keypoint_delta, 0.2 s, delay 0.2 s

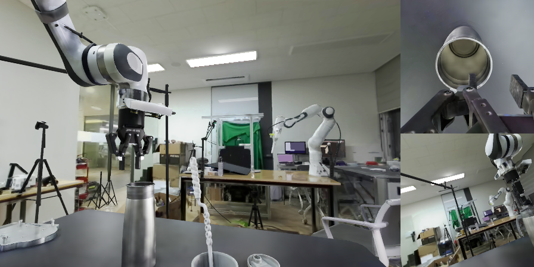R -203 47 572, 1 100 -3, -69 -2 -72, 45. Camera 333, 0 -8 100, 100 0 0

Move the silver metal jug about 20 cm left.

R500518490496498504501500512
